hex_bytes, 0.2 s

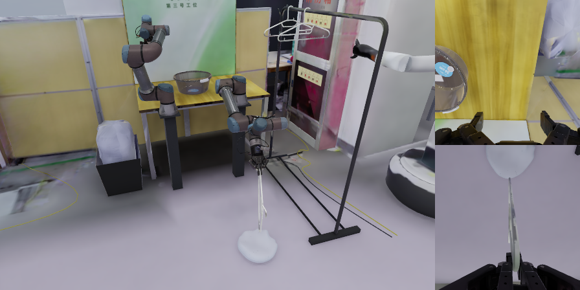R 235 988 1458, 7 64 -77, 100 -1 8, 10. L -585 449 2513, -13 89 44, -95 1 -30, 88. Camera 1614, -1 47 88, 100 2 0

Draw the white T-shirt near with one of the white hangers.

8CC80C9927FE7247FEFFA800800800800800800000
